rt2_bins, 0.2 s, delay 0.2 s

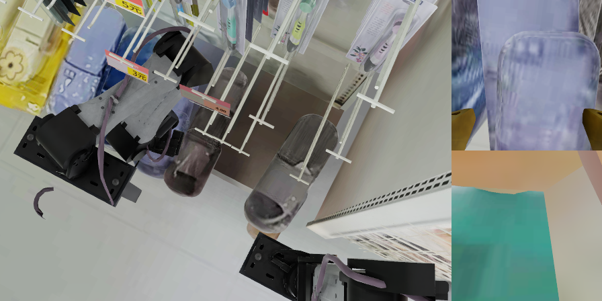R 267 -514 797, 83 -2 -56, -4 -100 -2, 94. L 164 205 123, 34 7 -94, 18 -98 -1, 94. Camera -11 -84 1477, 16 8 -98, 46 -89 0

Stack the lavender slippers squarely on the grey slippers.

0 128 128 128 128 128 128 0 126 127 123 128 129 132 1
